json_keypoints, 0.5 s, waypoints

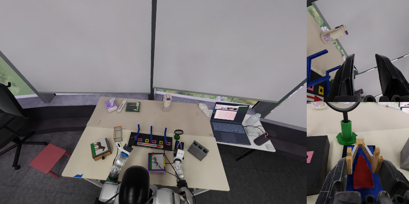R 349 -272 39, 95 -19 -26, -19 -98 1, 38. L 315 79 231, 92 -35 18, -28 -25 93, 29. Camera -56 -62 1019, 67 3 -74, 8 -100 3
{"right": {"points": [235.6, -249.9, 69.2, 355.0, -244.0, 38.3, 343.9, -300.6, 38.8]}, "left": {"points": [204.7, 121.1, 209.8, 308.3, 73.0, 254.1, 321.9, 85.5, 208.9]}}

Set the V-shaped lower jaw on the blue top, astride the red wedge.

{"right": {"points": [230.1, -250.9, 59.7, 346.5, -262.4, 31.3, 342.9, -282.0, 31.2]}, "left": {"points": [204.9, 120.9, 210.0, 308.4, 72.9, 254.5, 322.1, 85.3, 208.9]}}
